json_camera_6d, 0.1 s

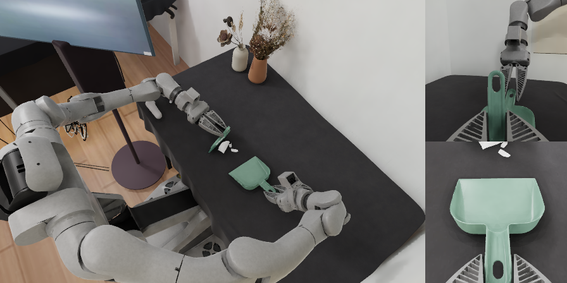R 223 193 1135, -33 3 94, 82 -48 30, 30. L 41 -40 1184, 74 62 -24, -66 64 -40, 19. Camera 1113, 0 -53 -85
{"right": {"position": [0.223, 0.193, 1.135], "rotation": [-0.461, -0.877, -0.137, 0.823, -0.481, 0.302], "gripper": 0.030}, "left": {"position": [0.041, -0.040, 1.184], "rotation": [0.091, -0.458, -0.884, -0.661, 0.636, -0.398], "gripper": 0.019}}

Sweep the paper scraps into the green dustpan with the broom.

{"right": {"position": [0.223, 0.193, 1.135], "rotation": [-0.461, -0.877, -0.137, 0.823, -0.480, 0.303], "gripper": 0.000}, "left": {"position": [0.057, -0.023, 1.178], "rotation": [0.094, -0.459, -0.883, -0.674, 0.624, -0.396], "gripper": 0.000}}
